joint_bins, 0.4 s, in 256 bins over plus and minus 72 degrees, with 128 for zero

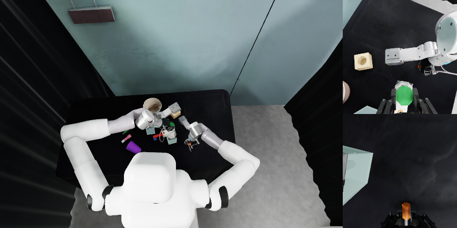R joints 50 47 -70 -96 106 65 -43, 395 -180 15, 10 6 -99, 52 -86 0, 13. L joints -101 29 99 -107 -108 47 19, 419 -58 238, 28 -50 -82, -88 -48 -1, 32. Camera -96 -48 1296, 49 -1 -87, -1 -100 1

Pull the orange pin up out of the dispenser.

128 128 127 128 128 128 128 87 128 128 128 128 128 128 128 0
